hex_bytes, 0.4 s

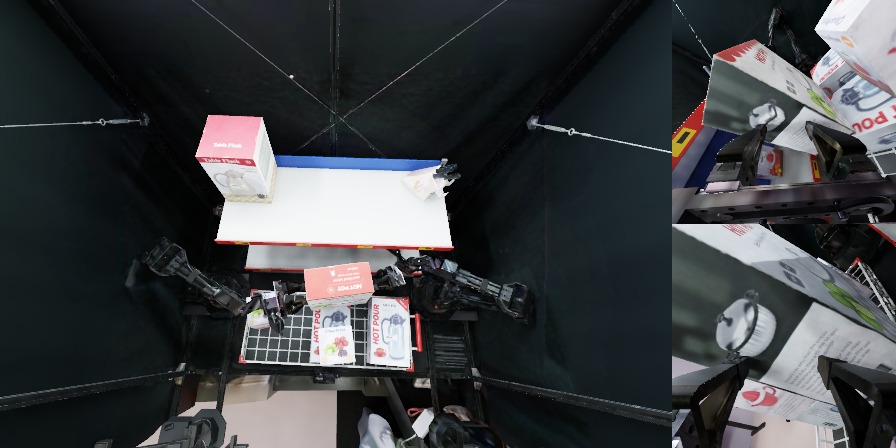R 142 977 205, -93 13 -33, -4 89 46, 55. L -92 969 172, 96 11 26, 6 82 -56, 55. Camera 1286, 2 91 41, 100 -2 0

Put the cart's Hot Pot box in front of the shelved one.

93194C6097E58B480700064D708A097AE76281E000
